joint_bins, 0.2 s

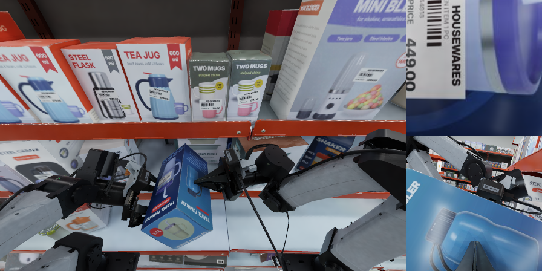R joints 45 91 25 81 -59 2, 136 25 553, -25 96 13, 96 22 18, 0. L joints -11 45 23 -37 64 48, 130 132 477, 6 -93 -37, -99 -11 13, 81. Camera -76 12 883, 77 1 -64, 1 -100 -1

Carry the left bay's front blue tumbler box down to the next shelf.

131 129 122 132 152 115 0 130 150 123 164 138 110 210
